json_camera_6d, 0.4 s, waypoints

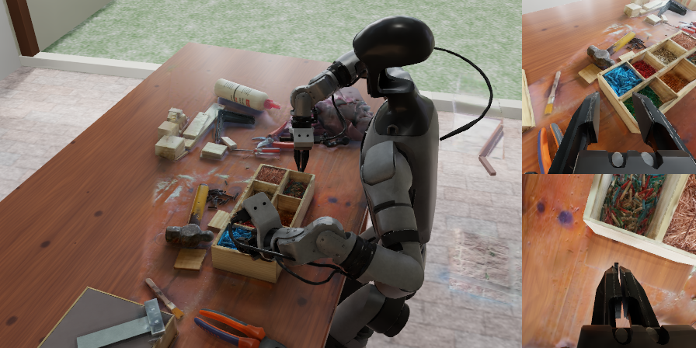R 102 -16 1355, 0 97 25, -100 0 1, 4. L -27 125 1028, -51 2 86, 80 -37 48, 39. Camera 837, 0 -80 -59
{"right": {"position": [0.102, -0.016, 1.355], "rotation": [-0.006, 0.252, -0.968, -1.000, 0.001, 0.006], "gripper": 0.004}, "left": {"position": [-0.027, 0.125, 1.028], "rotation": [-0.327, -0.930, -0.169, 0.797, -0.368, 0.479], "gripper": 0.039}}

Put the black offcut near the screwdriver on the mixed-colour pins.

{"right": {"position": [0.102, -0.017, 1.353], "rotation": [-0.003, 0.248, -0.969, -1.000, 0.001, 0.003], "gripper": 0.000}, "left": {"position": [-0.027, 0.125, 1.028], "rotation": [-0.327, -0.930, -0.168, 0.798, -0.367, 0.479], "gripper": 0.040}}
